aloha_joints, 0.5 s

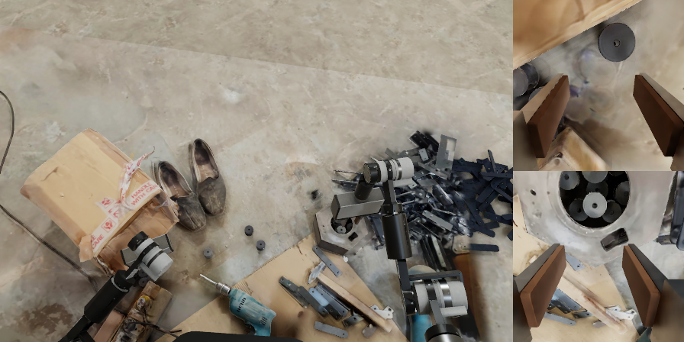R joints 149 -87 -107 -56 17 118 -1, 563 -305 177, -10 -2 -100, 24 -97 0, 37. L joints -96 -91 130 -106 6 109 -64, 436 325 71, 12 8 -99, 44 -90 -2, 42. Camera 79 -25 1445, 45 2 -89, 7 -100 1
[-1.679, -1.596, 2.276, -1.843, 0.100, 1.900, -1.121, 0.57, 2.593, -1.516, -1.863, -0.975, 0.296, 2.059, -0.013, 0.50]

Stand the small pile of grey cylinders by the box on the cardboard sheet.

[-1.697, -1.718, 2.204, -1.730, 0.255, 1.885, -1.393, 0.56, 2.593, -1.516, -1.863, -0.975, 0.296, 2.059, -0.013, 0.50]
